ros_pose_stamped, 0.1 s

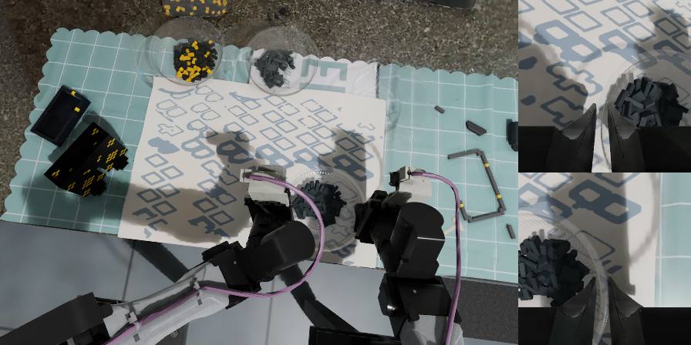R 279 -189 57, 74 15 -66, 1 -98 -21, 11. L 283 -35 62, 86 -14 -49, 0 -96 28, 11. Camera 157 -1 771, 23 3 -97, 12 -99 0
right_pose: {position: {x: 0.2787, y: -0.1886, z: 0.0575}, orientation: {x: -0.910, y: 0.041, z: -0.401, w: 0.100}}
right_gripper: {position: 0.0107}
left_pose: {position: {x: 0.2833, y: -0.0349, z: 0.0625}, orientation: {x: 0.860, y: 0.070, z: 0.489, w: 0.124}}
left_gripper: {position: 0.0109}

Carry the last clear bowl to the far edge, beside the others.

right_pose: {position: {x: 0.2927, y: -0.1893, z: 0.0924}, orientation: {x: -0.893, y: 0.037, z: -0.436, w: 0.101}}
right_gripper: {position: 0.0000}
left_pose: {position: {x: 0.2884, y: -0.0424, z: 0.0944}, orientation: {x: 0.848, y: 0.081, z: 0.502, w: 0.147}}
left_gripper: {position: 0.0000}
